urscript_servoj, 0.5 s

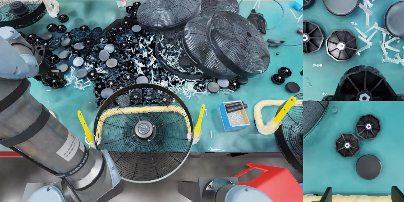R joints -124 -130 -74 -63 92 -34, 548 -797 158, 6 0 -100, 0 -100 0, 87. L joints -53 -115 -109 -48 89 34, 528 498 99, -1 -3 -100, 4 -100 3, 63. Camera 86 -5 819, 42 0 -91, 0 -100 0
servoj([-2.1593, -2.2713, -1.2952, -1.1038, 1.6072, -0.5956]) # right
rq_move(2) # right
servoj([-0.9328, -2.0105, -1.9030, -0.8312, 1.5548, 0.5922]) # left
rq_move(72) # left

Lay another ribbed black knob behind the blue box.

servoj([-2.0938, -1.8347, -1.7702, -0.7639, 1.9076, 0.0132]) # right
rq_move(0) # right
servoj([-0.9992, -2.0586, -1.4179, -1.7020, 1.3399, 1.1188]) # left
rq_move(188) # left
